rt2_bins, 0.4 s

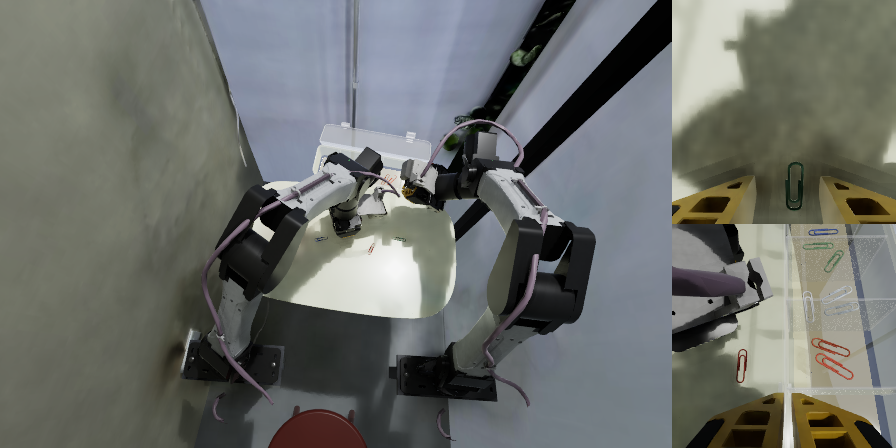R 403 -134 94, 23 70 -67, 97 -15 18, 2. L 342 11 11, 0 0 -100, -95 -32 0, 31. Camera 8 16 817, 38 2 -92, 7 -100 1

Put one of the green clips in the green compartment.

0 128 128 128 128 128 128 255 128 128 128 127 128 128 250
